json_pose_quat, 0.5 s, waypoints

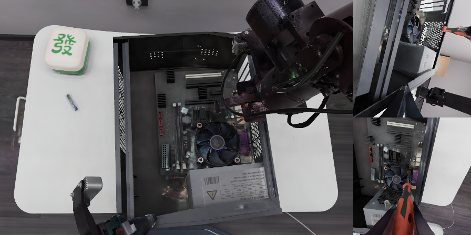R 305 -135 227, 5 7 -100, 19 -98 -6, 22. L 131 42 180, 40 -74 -55, 27 -48 84, 0. Camera 158 5 706, 27 -2 -96, -1 -100 1
{"right": {"position": [0.305, -0.135, 0.227], "rotation": [0.032, -0.995, -0.094, -0.029], "gripper": 0.022}, "left": {"position": [0.131, 0.042, 0.180], "rotation": [0.461, 0.852, 0.221, 0.114], "gripper": 0.000}}

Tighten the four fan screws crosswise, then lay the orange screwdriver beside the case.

{"right": {"position": [0.305, -0.133, 0.225], "rotation": [0.045, -0.871, 0.489, -0.004], "gripper": 0.000}, "left": {"position": [0.127, 0.053, 0.159], "rotation": [0.427, 0.869, 0.223, 0.111]}}
